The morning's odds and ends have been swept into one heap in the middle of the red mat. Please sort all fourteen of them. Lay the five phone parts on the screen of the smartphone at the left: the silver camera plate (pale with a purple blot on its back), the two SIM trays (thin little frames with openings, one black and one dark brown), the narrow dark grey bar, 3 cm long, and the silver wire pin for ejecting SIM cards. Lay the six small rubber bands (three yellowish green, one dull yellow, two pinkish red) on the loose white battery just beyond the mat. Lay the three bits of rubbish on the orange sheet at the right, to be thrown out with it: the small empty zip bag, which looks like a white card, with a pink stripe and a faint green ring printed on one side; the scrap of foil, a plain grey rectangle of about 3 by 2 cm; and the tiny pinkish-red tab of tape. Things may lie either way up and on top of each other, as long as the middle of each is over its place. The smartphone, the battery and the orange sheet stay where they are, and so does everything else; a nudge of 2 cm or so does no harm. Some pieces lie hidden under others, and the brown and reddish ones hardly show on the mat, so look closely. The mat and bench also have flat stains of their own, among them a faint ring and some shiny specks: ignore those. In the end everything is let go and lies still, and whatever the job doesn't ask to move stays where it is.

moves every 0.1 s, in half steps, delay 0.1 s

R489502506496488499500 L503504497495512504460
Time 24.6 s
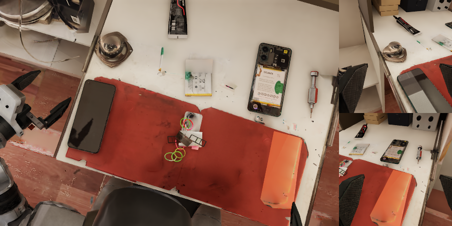C579 R565697251491525597600505508083e532701187 L440702307566530569573492432083e427707237

R481504512494474500500 L506506494490524507460
R463506522487452498500 L513512489484546516472
R453508530482436497500e571458500 L516518484479558521491
R443512533479426494500e583450509 L517522482479568528500e439426540
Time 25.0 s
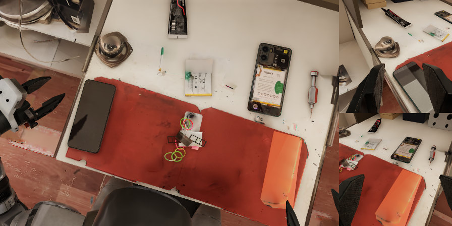C579 R561698254473531591596504527083e538699188 L441703306575539553560493420041e422702240

R439512532482424495500 L517522480482570529500e449424546
R439510532486424494500 L521524479484570530500
R441510532484424490500 L519526479488566533500
R444514528485424486500e568448569 L517538480491556551500
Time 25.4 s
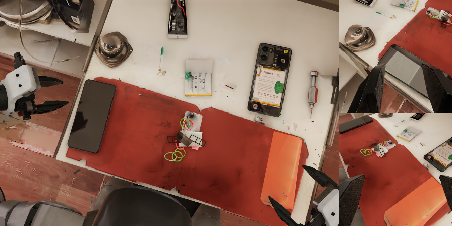C579 R549699260437542565573505568083e553691194 L445707304579560514523492403041e413690249

R446516528484424484500e560444577 L516546478497548562500
R443516527487424485500 L517550480504540564500e495438529
R440516530491424484500 L513550483511536566500e497436530
R431528535488430470500 L513538488510528549500
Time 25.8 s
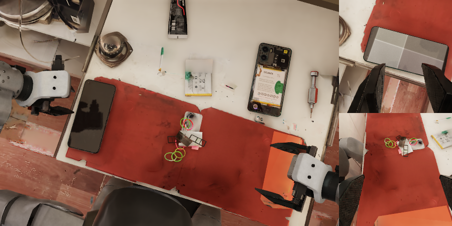C579 R539702266421555527534503594083e563683210 L449714300552585492495494400041e412679256

R423536541489436459500 L513528489508520533500
R419546549494442447500 L501516497506508519500
R420550551498446442500 L497504503505502509500e500474506
R427548553505450444500 L497496509e499472504
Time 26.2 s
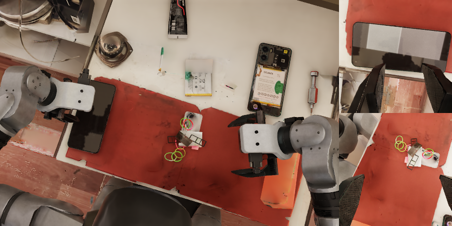C579 R523706275432574494493501600083e563678232 L451719298533594490484495401041e412674259

R434542555512454446500 L502492508
R454532546514468458500 L505494509
R470520537513476469500 L501490510
R491506526509490482500e483474526 L499492511
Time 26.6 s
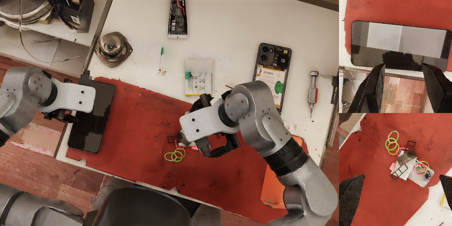C579 R511714282459590483465502594083e555676250 L451719298532594490483495402041e412671260

R497494518508496493500e495476512 L500494506
R501490510 L499496504
R494488508
R494486508
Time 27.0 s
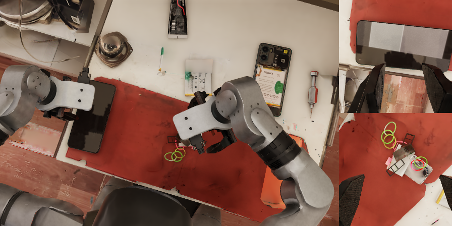C579 R511716283466593484462503593083e553674253 L451718299533594492484497401041e412671260

R494486508
R496488508
R496490508
R497494505
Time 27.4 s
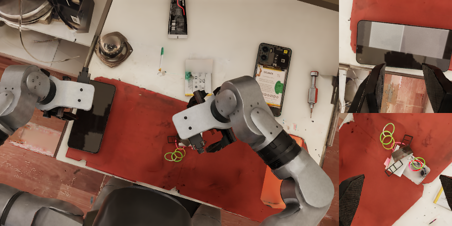C579 R510715284465593485462501592083e553673253 L451718299533594492484497401041e412671260

R499496503
hold
hold
hold
R494512494501484497460
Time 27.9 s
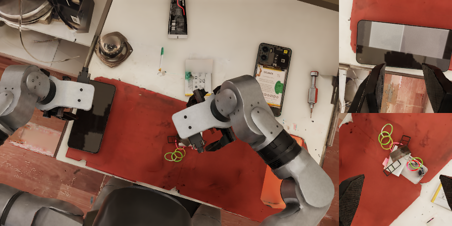C579 R510714284465592485462500592083e553673253 L451718299533594492484497401041e412671260

R489522485501468496460
R480550471505444490473
R475570460508430485492
R473572460508440485500e480506515
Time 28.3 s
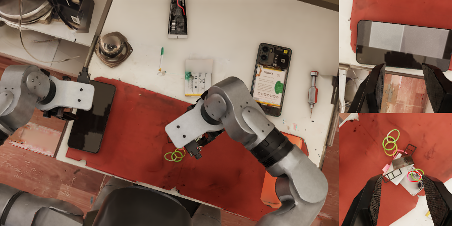C579 R506719281470593480442499581042e551675255 L451718299533594492484497401041e412671260

R478564465510458486500e485496513
R491542473505480490500
R496524482501490496500
R501510496
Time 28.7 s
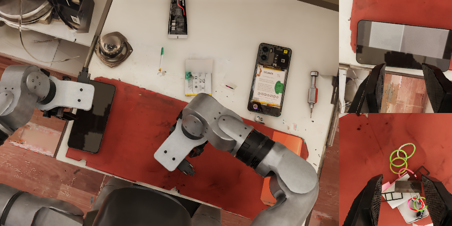C579 R503727275480596478425499566041e548675257 L451718299533594492484497401041e412671260

R501506497
R502506499
R504506499
R502504499
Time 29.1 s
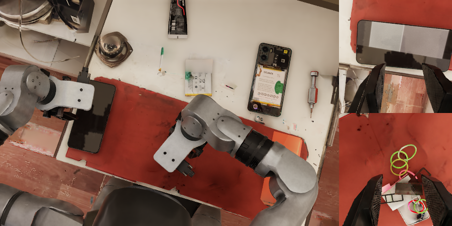C579 R503728275481596478424500565041e548675257 L451718299533594492484497401041e412671260

hold
hold
hold
R500506494500482500489
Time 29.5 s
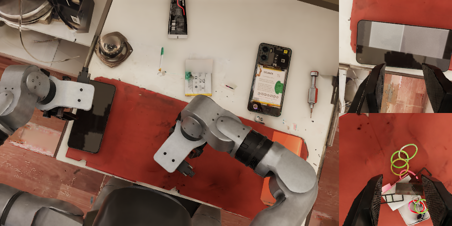C579 R503728275481596479424500565041e548676257 L451718299533594492484497401041e412671260

R498510488500464500489
R499518490500470500494
R501522496499486498500
R501522497e494488506
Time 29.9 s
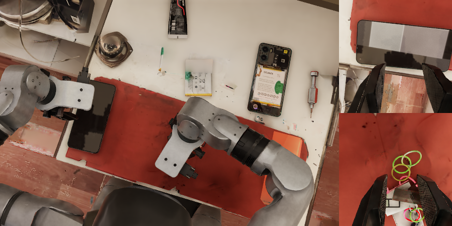C579 R502730273484596476415499553031e546676258 L451718299533594492484497401041e412671260

R502522499e496484508
R503518497
R499514496
R495504497
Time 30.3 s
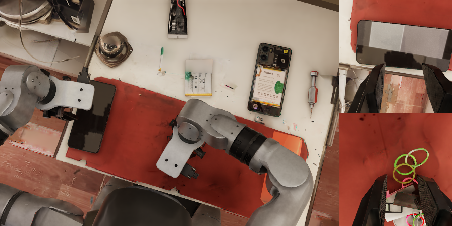C579 R503734274486596477415500552031e546675259 L451718299533594492484497401041e412671260

R497502497
R497500497
hold
R497500497
hold
